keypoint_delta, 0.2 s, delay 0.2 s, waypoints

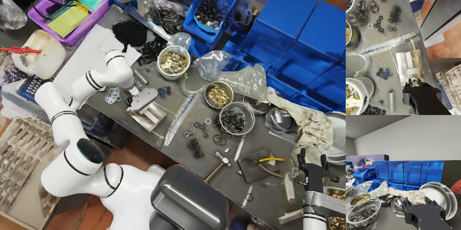R 491 740 56, 32 26 91, 95 -3 -32, 64. L -154 852 293, 1 100 -1, -78 0 -62, 27. Camera 933, 0 96 27, 100 0 0

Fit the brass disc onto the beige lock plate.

L500507500506501505492501495
